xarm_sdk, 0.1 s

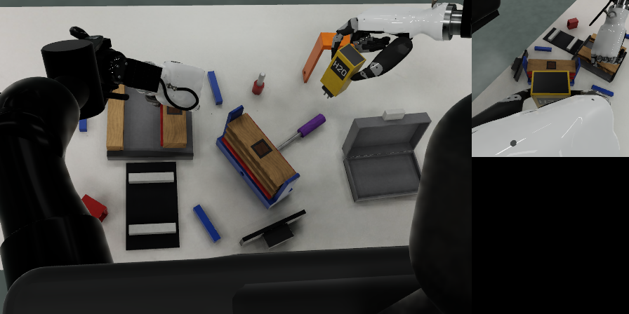R 438 -120 246, -44 62 -65, 81 59 0, 39, tips -36 115 223, -30 170 204, -40 120 159, -60 125 150, -80 130 142. L 480 157 41, 12 12 -99, 2 -99 -11, 44, tips 36 114 225, 30 174 207, 41 123 159, 61 128 151, 82 134 144. Camera 5 181 879, 39 -16 -91, -6 -99 14
right.set_servo_cartesian([437.6, -119.6, 245.6, 179.8, -49.4, 126.0])
right.set_gripper_position(342)
right.move_thumb(-35.9, 115.1, 223.0)
right.move_index(-29.7, 170.2, 204.5)
right.move_middle(-39.6, 120.0, 158.6)
right.move_ring(-60.1, 125.1, 150.1)
right.move_little(-80.3, 130.0, 142.2)
left.set_servo_cartesian([480.0, 157.2, 41.1, -173.4, -7.1, 0.1])
left.set_gripper_position(399)
left.move_thumb(35.8, 113.5, 224.9)
left.move_index(30.2, 174.1, 207.2)
left.move_middle(40.9, 122.6, 159.0)
left.move_ring(61.3, 127.7, 150.8)
left.move_little(81.6, 134.4, 144.4)

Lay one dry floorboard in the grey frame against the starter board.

right.set_servo_cartesian([437.6, -119.6, 245.5, 179.8, -49.4, 126.0])
right.set_gripper_position(0)
right.move_thumb(-35.9, 114.8, 223.1)
right.move_index(-29.7, 169.9, 204.5)
right.move_little(-80.2, 129.9, 142.1)
left.set_servo_cartesian([478.7, 157.3, 29.5, -173.9, -6.5, 0.1])
left.set_gripper_position(0)
left.move_thumb(35.8, 113.3, 224.9)
left.move_index(30.2, 174.2, 207.2)
